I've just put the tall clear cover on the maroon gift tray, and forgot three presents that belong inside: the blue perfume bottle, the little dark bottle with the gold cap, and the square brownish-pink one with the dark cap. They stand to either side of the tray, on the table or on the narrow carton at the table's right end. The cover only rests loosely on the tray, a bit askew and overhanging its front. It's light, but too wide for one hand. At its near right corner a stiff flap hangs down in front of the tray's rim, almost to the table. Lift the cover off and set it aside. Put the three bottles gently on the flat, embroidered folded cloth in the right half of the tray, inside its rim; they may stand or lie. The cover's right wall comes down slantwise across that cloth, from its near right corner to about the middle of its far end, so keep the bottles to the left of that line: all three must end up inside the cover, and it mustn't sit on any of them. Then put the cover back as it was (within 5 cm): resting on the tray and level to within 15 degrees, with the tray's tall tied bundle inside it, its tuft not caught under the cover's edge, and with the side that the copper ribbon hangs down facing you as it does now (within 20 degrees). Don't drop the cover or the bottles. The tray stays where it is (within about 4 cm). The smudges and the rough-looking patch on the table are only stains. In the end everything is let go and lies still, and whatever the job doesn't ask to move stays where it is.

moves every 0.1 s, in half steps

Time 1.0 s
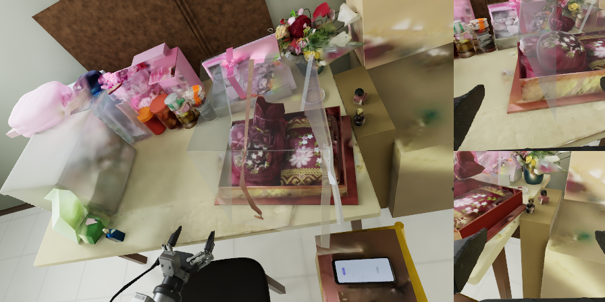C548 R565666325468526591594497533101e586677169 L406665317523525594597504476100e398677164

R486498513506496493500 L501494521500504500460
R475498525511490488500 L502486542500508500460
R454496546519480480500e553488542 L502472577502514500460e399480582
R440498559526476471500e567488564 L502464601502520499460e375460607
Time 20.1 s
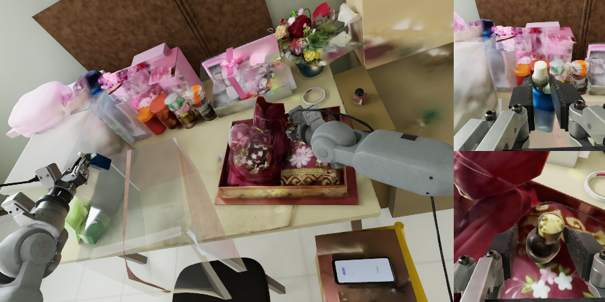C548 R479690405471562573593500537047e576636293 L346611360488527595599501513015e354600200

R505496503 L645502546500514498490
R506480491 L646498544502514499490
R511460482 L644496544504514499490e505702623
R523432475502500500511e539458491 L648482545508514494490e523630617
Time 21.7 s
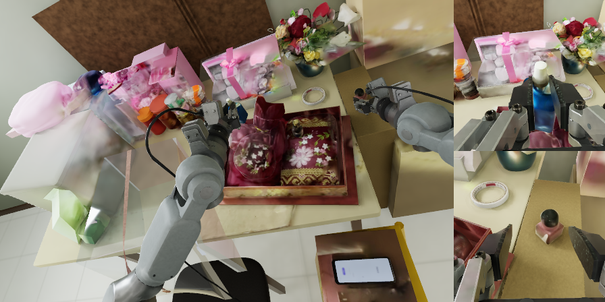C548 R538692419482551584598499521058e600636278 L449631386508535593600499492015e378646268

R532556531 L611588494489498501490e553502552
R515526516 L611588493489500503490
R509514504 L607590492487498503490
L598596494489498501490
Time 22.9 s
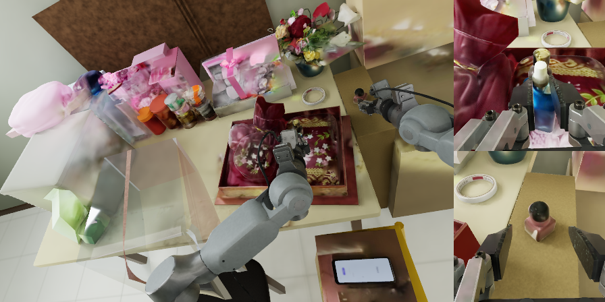C548 R541697422483551584598499520058e597639279 L480680387505546589600500495015e397657277

L504504499
L504502499
L504502499
L504502499
L504502499
L504500499
L504500499
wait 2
R499510514 L502500499500500500526
R495522528 L502500499500500500526
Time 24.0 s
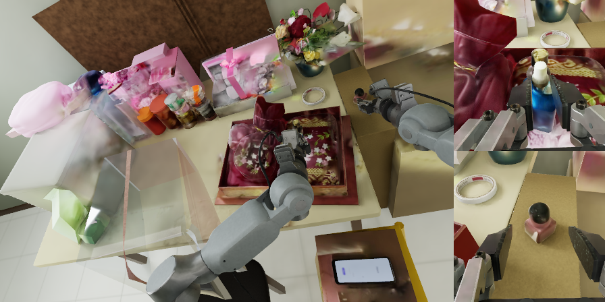C548 R540698424483551584598499520058e595639280 L480680387505546589600500494026e397657277

R495536546 L500500500500500500522
R498548557 L498502500500498500507
R502546558
R505540553
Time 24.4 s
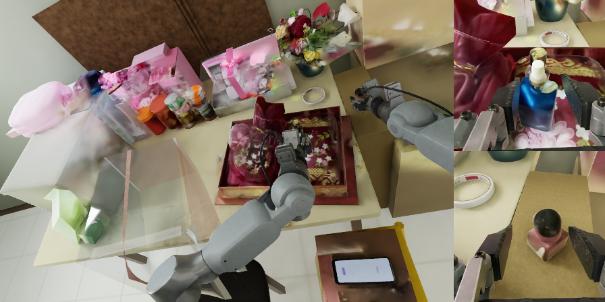C548 R537706435482551584598500521058e583642287 L481680387505546589600500495040e398658277

R507530545
R507526539
R509516521500502500460
R511506507500502500460
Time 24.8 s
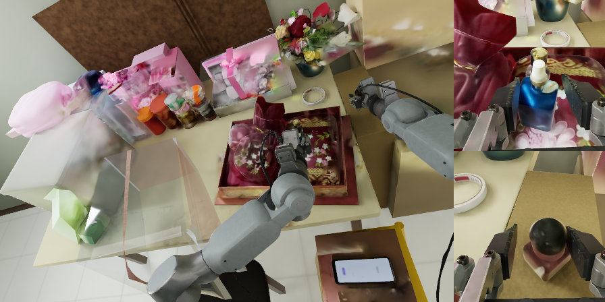C548 R537710441483551584598500520040e574644291 L481680387504546589600500495040e398658277

R508502500500502500460
R502502500500500500469
R500502500500500500470
R502502500500500500470
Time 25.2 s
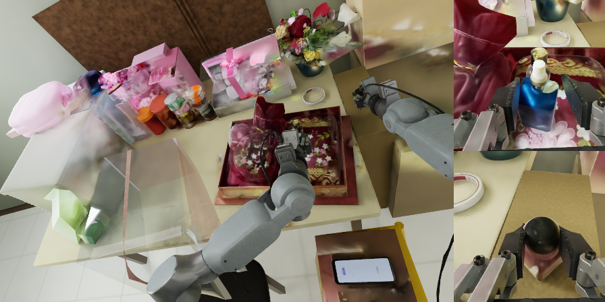C548 R537710441483551584598500520032e574644291 L481680387504546589600500495040e398658277

R500500500
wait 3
R500474500 L499480487
R500448500 L498460473
R498398501 L489424462
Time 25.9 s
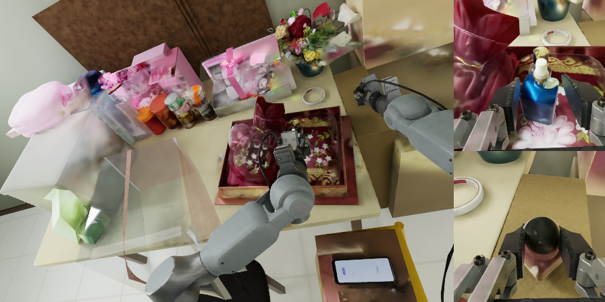C548 R539705440484552584598499520032e578641290 L479677383503547588600501496040e395656276

R493364502 L478402457504504499500
R471360476504496501490 L441392473511504499500
R449378446504494501490e561476470 L413400487515506498500
R419434410501490502490e562506460 L392406496515504498500
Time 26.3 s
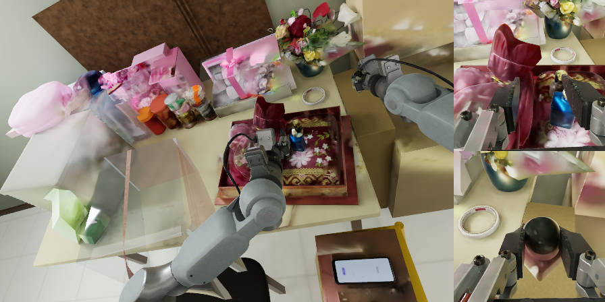C548 R535682433484551584598498520032e589634286 L466659378506542591600500493040e382650270

R402472389501488504490 L394410496515504499500
R399504374498486501490 L394410496515504499500
R401502375500486500490 L390414495515504498500
R405494377501486502490 L383420490515504498500
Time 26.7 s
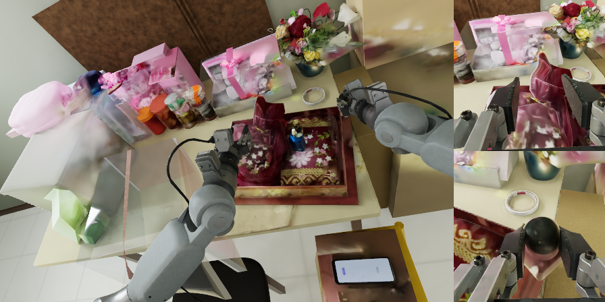C548 R518681410478551583596499527032e598638279 L444643378510533594599500489040e366641254

R405496376500488502490e522532468 L380426485513504499500
R409496376500488502490e515536473 L376440477510504500460
R405496376501488502490 L375448473511504499460
R407500386501490502490 L372462468508504500471
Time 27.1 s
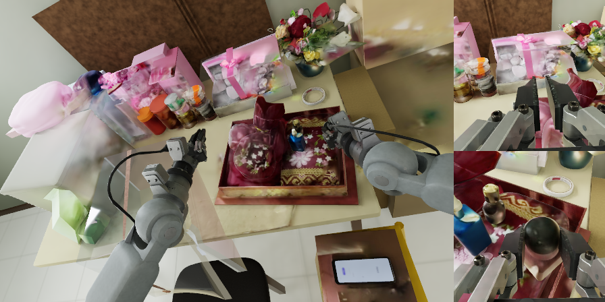C548 R502681387473551582595499533032e600643275 L420632373515525596599500485004e354629231

R397502392500490502490 L368470465506504501492
R387508425500492500490 L365480462504502501500
R380512454500494500490 L364488458504502499500
R415538479e440548524 L365496456504504499500
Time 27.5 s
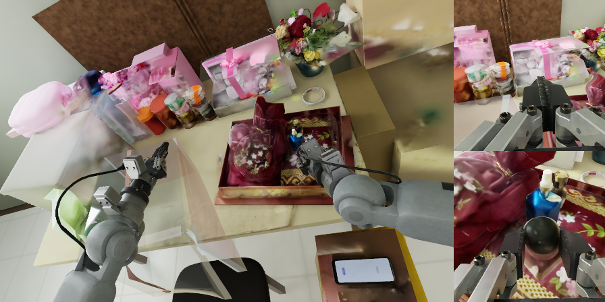C548 R482682374469551580593499537032e593648279 L398628366518521596598500481000e351617211

R456562495e463550501 L363504454502504500500
R491564502 L363504456500502502500
R496542499 L363502456502502500500
R502518500500500500526 L363500456502504499500e514448462
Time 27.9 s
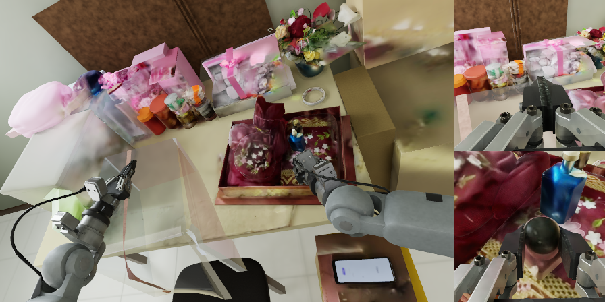C548 R477692374469551580593499537033e588655279 L369627355524518595597500476000e353605196

R498508500500500500526 L359504453500502500500e512454476
R500500502500500500523 L359500455501502502500
R500502500500500500507 L363496456504502501500
L359500455502502499500
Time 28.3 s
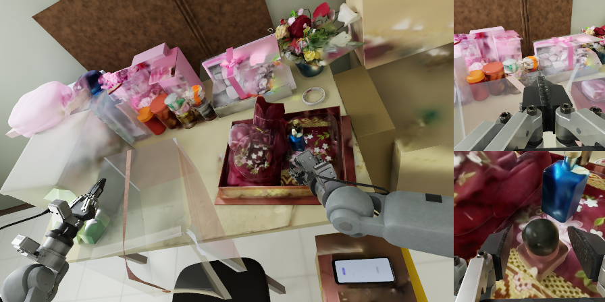C548 R477693374469551580593499537056e588655279 L344627346528517595596501472000e354601194

L359498455502502499500
R505482487 L359500455504502499500
R510462476 L361504455504502501500
R499428463507494498540 L378542459502502500500
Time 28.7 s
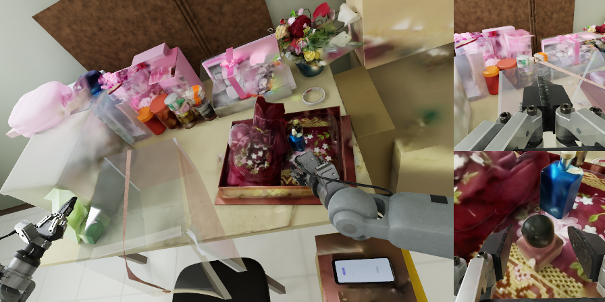C548 R478689370469551580593498537061e590654278 L319628337532515594595502467000e352607200

R488408456514486495540 L398570464
R459426467528474488534 L450612477500500498500
R438452485537466482515 L488630489
R430482485536464478505 L519642497
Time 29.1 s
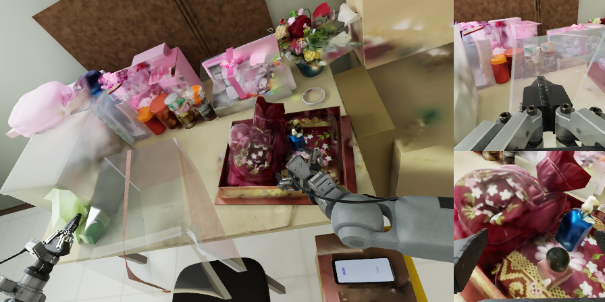C548 R469676365457537582583480552100e592649279 L310648333532512594595502467000e351615208

R433480489536464478500 L527640498
R432478493536464478500 L523608498
R433478496538466479500 L519582499
R434478494538466479500e485478521 L506538500
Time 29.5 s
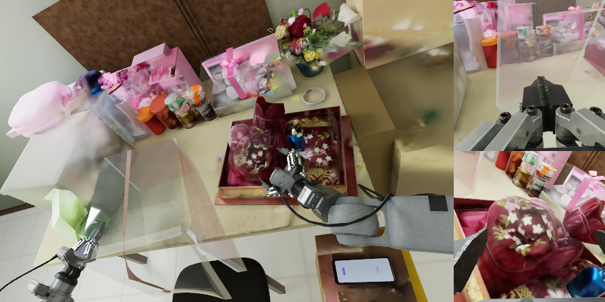C548 R456671363443524578566456561101e590644282 L314666333533514594594502467000e351619211

R434482494536464478500e483478520 L502514500
R435480496536466478500
R436478501538466479500
R433476498538464479500
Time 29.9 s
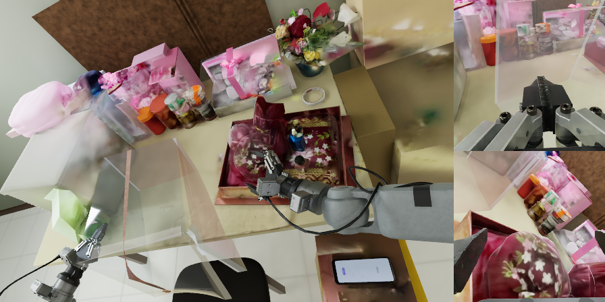C548 R440666360424513564537428559101e585638288 L314668333532514594594501467000e351620212

R436476501538466479500
R436476501540466479500e460470527
R434478500540466479500e456472528
R419496503536470480500
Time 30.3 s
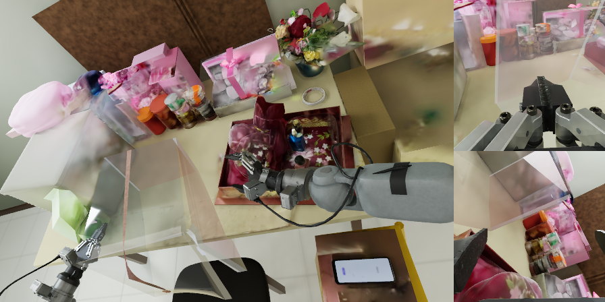C548 R427662358412510547514412545101e578632293 L314668333532514594594501467000e351620212

R403512503536470480500
R396546503524480487500
R404566513512492493500e402550515
R427566504e425558504
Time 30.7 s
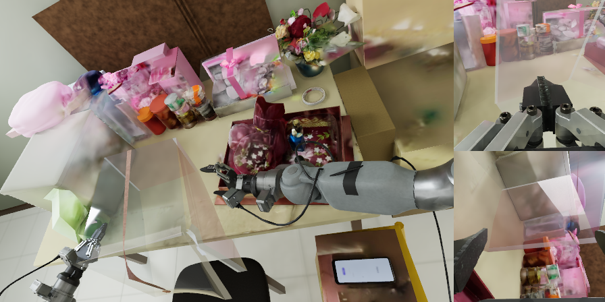C548 R405671357407511534499404529101e558634299 L314668333532514594594501467000e351620212

R451550506
R479520511
R492506506
R501498504
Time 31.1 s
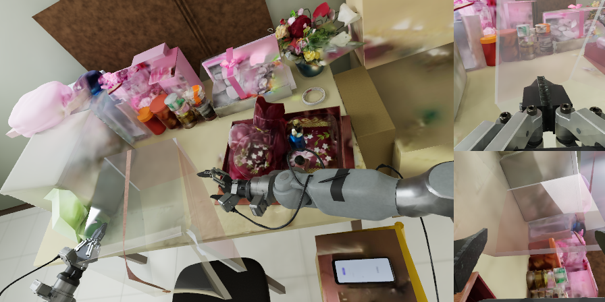C548 R400675358407512535499404529101e552638299 L314668333532514594594501467000e351620211

hold
hold
R485496492 L511502499
R473496485 L521502497
R467496482 L530508497
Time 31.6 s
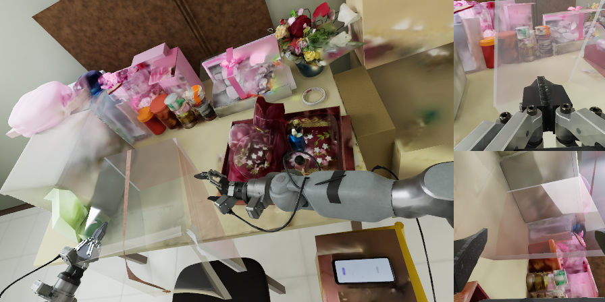C548 R398675357407512535499404529101e551639299 L316667333532513594595501467000e351618210

R472498489 L531512501
R476496496e484518496 L528512503
R480496497e487520495 L524510502
R486498499 L518510500
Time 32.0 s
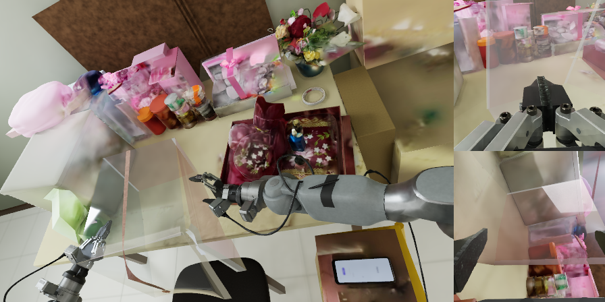C548 R393675355407512536499404529101e547641298 L320668334531513594595501468000e351615209

R485496494 L521510499
R486474490 L521492499
R488454489 L521472499
R487410485 L518430500
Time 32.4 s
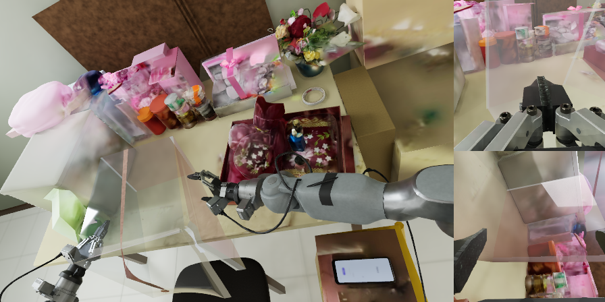C548 R393671357408513537499405530101e547639299 L320663333530515594595501469000e351612206

R489382487e513472507 L520400503
R489356485e515466508 L519374505
R491352485 L521368505
R505352489501498504500 L534368513504506501500
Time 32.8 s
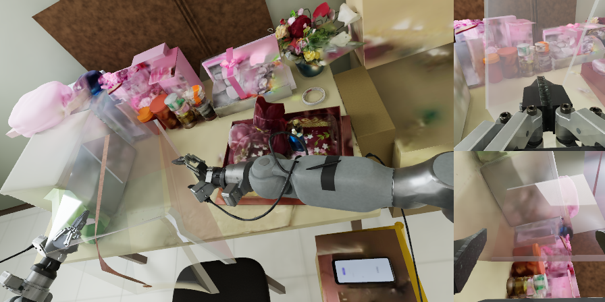C548 R393651357408513537498405530101e550633300 L320643333530515594595501469000e352604200

R518356492501500504500 L547374520502508500500
R549380502501504504500 L576394533500510500500e507468489
R568396507501504504500e562478491 L596410544501512502500e505474497
R589430514499506504500e576496484 L617446554498514501500
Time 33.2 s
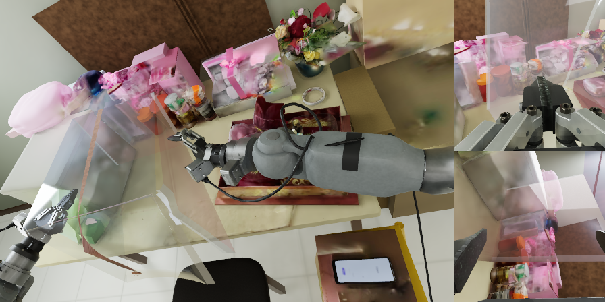C548 R406628360410512541501405531102e562625299 L332619340534515593594502465000e353599197

R598448514500506506500 L624462557498516501500
R599464514499508506500 L630470557500516502500
R599464514499508504500 L628470557500516500500
R599462514499506504500 L629472555498516500500
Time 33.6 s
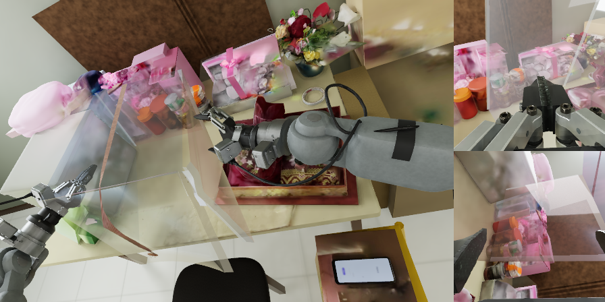C548 R428623366413512547505405532102e578625294 L353613352540518590591503458000e352605202

R601462517499506504500e571512464 L630472557500516500500
R602466519501506504500e565516463 L633474556500514500500
R602472519500506506500 L635472554502514500500
R602480521499506504500 L638472551502516500500
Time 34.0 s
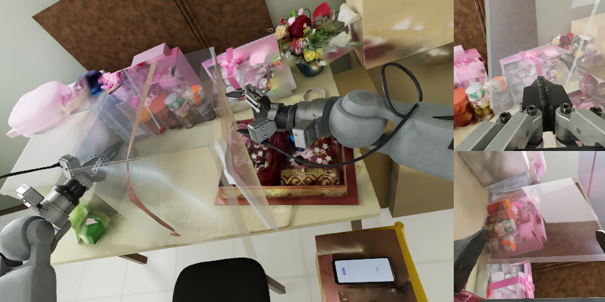C548 R451619372416511553508406533102e592626286 L375610364546521587588503453000e351623215

R601482523499506504500 L638476551502516499500
R603486524501506504500 L638482551502514499500
R605492526499506504500e546518456 L638496551500514500500
R604496528499506504500e539522458 L638502551500514502500
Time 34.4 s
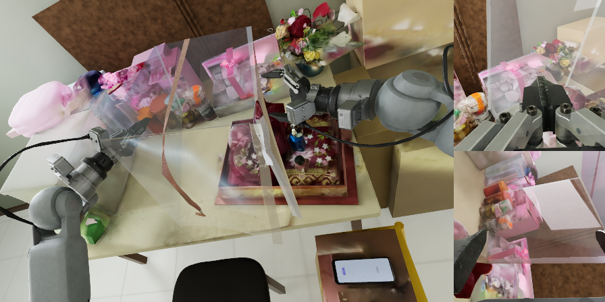C548 R473619378418511557511406533102e603627277 L397608375551520584585503447000e356635234

R606494530501506504500 L638502551500512502500
R600494529500506502500 L633504545498512501500
R594494527500506502500 L628504542498512500500e528494569
R567492519 L599502531500510500500e517482548
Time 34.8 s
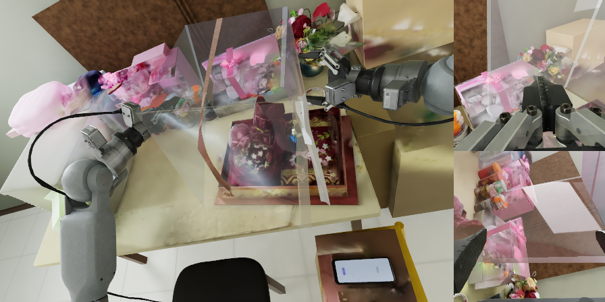C548 R494620385422510561513407533102e609628269 L418608385554521581583503444000e361637248

R544496513499500504500e509512488 L577508521500510502500
R514494501e501512496 L548506508498508500500
R499490496 L531506499
R490488491 L520506495
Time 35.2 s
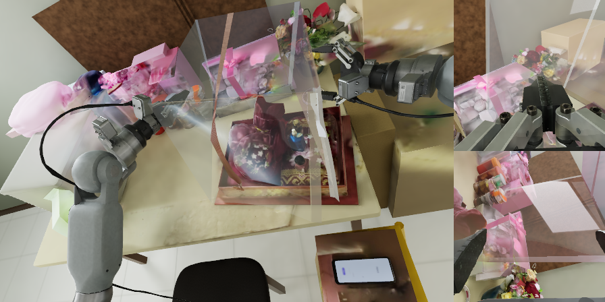C548 R499620387422510562514407534102e611630268 L423608387556521580581503442000e363636252

R489488493 L520506495
R489490493 L522506495
R489490493 L522506495
R488488491 L519506497
R488488491 L517506496
R488488491 L518506494
R488488491 L518506494
R488488491 L518506494
R486488490 L518506494
R486488490 L518506494
R488488491 L518506494
R488488491 L518506494
R486488490 L518506494
R488502491504498501500 L519520497502504500500
R490516489504500501500 L521534499502506500500
R489546485504500501500 L521564497500506500500
R490564483 L521584497500506500500e489506477
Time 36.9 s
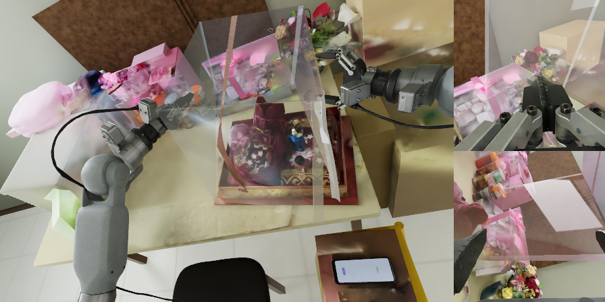C548 R501627387424509564515406531102e612632266 L425614388557519580580505441000e363638250

R486584482 L518604494e489508470
R485590486 L516610494
R485590486e492544492 L515608491
R484588488e489548493 L517606490
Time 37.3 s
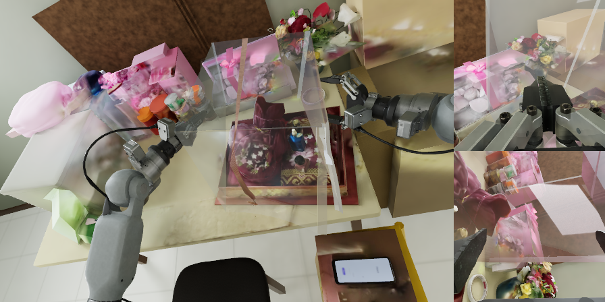C548 R501645386424509564514406531102e612638263 L425633388558519579580505440000e361641245

R484568488 L515582489
R484550490 L515564489
R484530490 L515544491
R482522489 L514538493
